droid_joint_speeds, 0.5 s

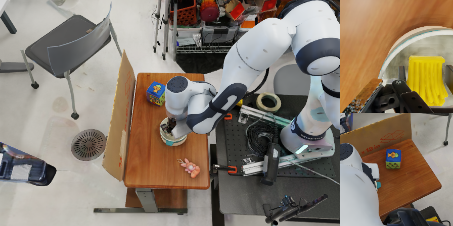R joints 10 23 -8 -132 3 153 58, 525 16 39, -1 -2 -100, 84 54 -2, 50. Camera 501 565 1081, 5 -52 -85, -100 -9 -1

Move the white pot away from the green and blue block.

[0.01, -0.04, -0.01, -0.01, -0.01, -0.03, 0.01, 0.30]
